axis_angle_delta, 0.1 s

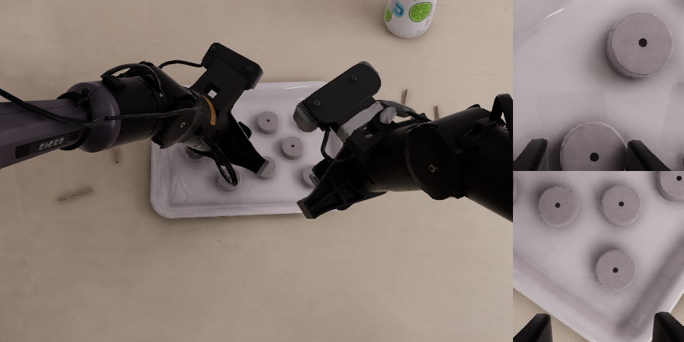R 289 -95 106, 33 29 -90, 65 -76 -1, 43. L 367 35 25, 34 -26 -90, -60 -80 0, 37. Camera 6 -1 696, 42 -1 -91, 4 -100 3

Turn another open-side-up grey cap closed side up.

right position: 0.0 0.0 0.0; rotation: -0.37 0.12 0.92 0.1; gripper: 4.4
left position: 0.9 0.4 4.2; rotation: -0.51 -0.73 0.46 3.9; gripper: 3.6
